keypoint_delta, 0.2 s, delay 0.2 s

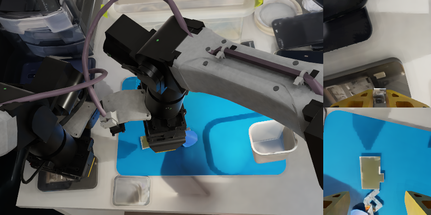R -96 657 271, -25 97 -5, -21 0 98, 54. L -241 669 209, 0 100 1, 96 0 -27, 11. Camera 702, -12 90 42, 99 13 0

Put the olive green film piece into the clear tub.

R500500500499500504501500496 L498508494509500489487500495
